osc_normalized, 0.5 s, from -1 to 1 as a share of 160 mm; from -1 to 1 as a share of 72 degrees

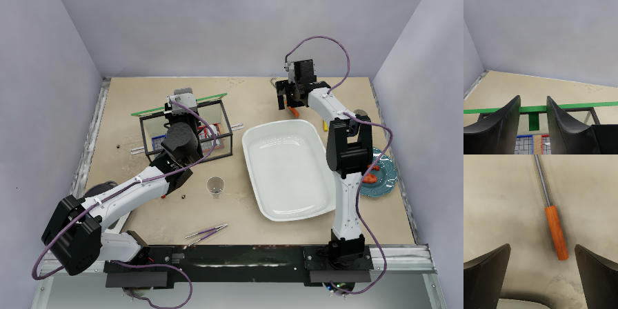R 562 -207 65, 63 12 -77, 19 -98 0, 78. L 373 162 317, 97 24 10, 24 -97 -3, 30. Camera -150 22 976, 47 0 -88, -1 -100 0

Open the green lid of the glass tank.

[0.000, 0.000, 0.000, 0.000, 0.000, 0.000, -0.79, 0.264, 0.072, 0.096, 0.014, -0.040, 0.003, 0.44]
